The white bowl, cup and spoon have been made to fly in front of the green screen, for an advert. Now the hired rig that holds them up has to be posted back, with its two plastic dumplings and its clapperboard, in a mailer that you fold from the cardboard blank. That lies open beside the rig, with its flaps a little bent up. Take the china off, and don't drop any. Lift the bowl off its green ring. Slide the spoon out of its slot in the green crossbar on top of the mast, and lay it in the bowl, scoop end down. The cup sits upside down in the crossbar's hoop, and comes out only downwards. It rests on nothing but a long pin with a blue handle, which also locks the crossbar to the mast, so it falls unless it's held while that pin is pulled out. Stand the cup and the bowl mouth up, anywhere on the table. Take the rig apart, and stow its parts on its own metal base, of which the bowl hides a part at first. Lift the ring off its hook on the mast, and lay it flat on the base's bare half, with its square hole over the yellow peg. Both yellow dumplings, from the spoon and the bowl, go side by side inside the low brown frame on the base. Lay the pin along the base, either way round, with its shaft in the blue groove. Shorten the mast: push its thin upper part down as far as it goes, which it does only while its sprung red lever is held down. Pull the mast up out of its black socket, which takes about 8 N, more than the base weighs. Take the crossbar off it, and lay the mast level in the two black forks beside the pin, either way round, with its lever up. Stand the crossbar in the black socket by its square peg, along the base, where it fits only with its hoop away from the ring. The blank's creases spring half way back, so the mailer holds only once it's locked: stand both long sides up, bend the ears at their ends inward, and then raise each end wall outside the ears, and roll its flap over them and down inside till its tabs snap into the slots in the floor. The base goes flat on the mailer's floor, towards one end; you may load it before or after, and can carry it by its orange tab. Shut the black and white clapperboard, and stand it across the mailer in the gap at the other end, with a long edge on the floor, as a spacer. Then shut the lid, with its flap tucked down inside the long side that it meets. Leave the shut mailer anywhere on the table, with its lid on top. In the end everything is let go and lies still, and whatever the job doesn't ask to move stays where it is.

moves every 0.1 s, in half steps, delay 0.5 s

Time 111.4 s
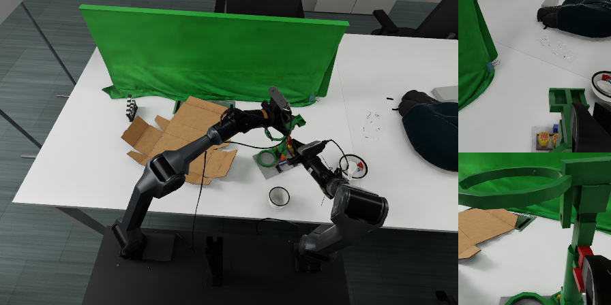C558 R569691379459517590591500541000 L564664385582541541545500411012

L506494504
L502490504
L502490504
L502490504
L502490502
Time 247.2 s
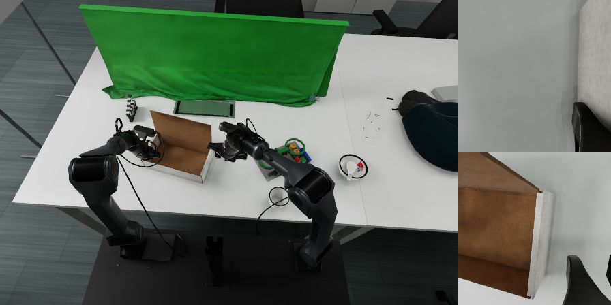C558 R506703369475594525595528488026 L427729382509595529596500472008

R588488526516476495500 L530498500500494500493
R586490524516476495500 L540496499500490500493
R586494520516478495500 L546496499500490500493
R587496518518478493500 L546498499502490500493
R585498514518478493500 L544498501502490500493
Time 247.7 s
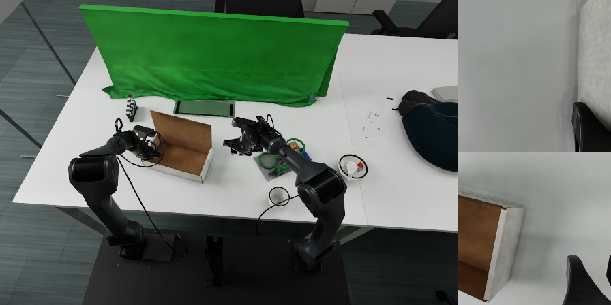C558 R520703373475593526597525502026 L427729382509595529596500472008

R587500510517478491500 L544498501502488500493
R587502508517480491500 L546498501502488500493
R587504506519480491500 L546498503502490498493
R586508502519482491500 L546496503504490498493
R586510498519482489500 L544496505504490500493
